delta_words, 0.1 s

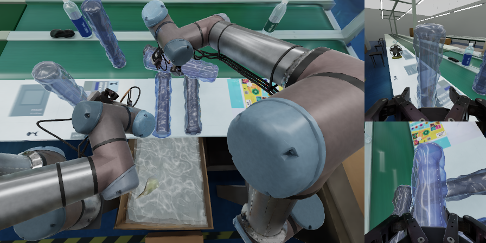R 15 608 513, 29 94 16, -19 22 -96, 62. L -341 550 287, -80 42 43, 48 0 88, 88. Camera 743, 2 93 36, 100 -3 0

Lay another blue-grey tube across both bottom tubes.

R left 18 up 9 near 55 tipnear 11 ccw 11 tipright 3 close 40 L right 0 tipaway 0 close 1
